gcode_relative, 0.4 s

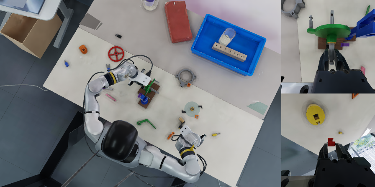R 170 -352 88, 18 -46 -87, 89 -30 34, 18. L 327 40 80, -5 -48 -88, -99 13 -2, 12. Camera 49 -72 1468, 16 7 -98, 40 -91 0

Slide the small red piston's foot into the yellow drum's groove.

T1 G91 G1 X-13.2 Y-13.8 Z-17.1 A-5.4 B11.2 C10.7 S0.0
T2 G91 G1 X0.0 Y0.0 Z0.0 A0.0 B0.0 C0.0 S0.0
